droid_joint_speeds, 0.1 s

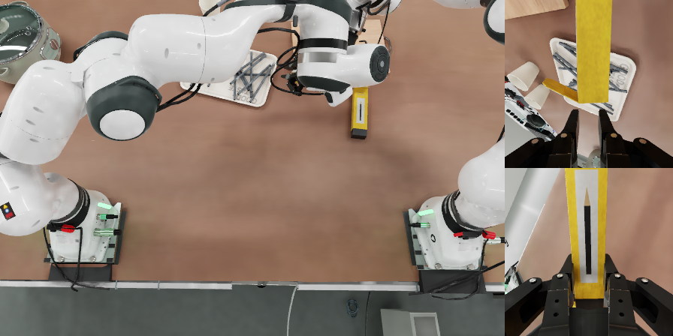R joints -5 49 34 -92 17 91 -86, 387 -187 114, -82 30 -48, 57 44 -70, 30. L joints -60 48 -19 -66 49 88 13, 379 -60 203, 48 45 -75, -88 24 -41, 22. Camera -222 21 1028, 35 2 -94, 2 -100 -1

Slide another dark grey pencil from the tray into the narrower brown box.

[0.00, 0.00, 0.00, 0.00, 0.00, 0.00, 0.00, 1.00, 0.20, -0.51, -0.07, -0.66, -0.10, 0.17, -0.11, 0.75]
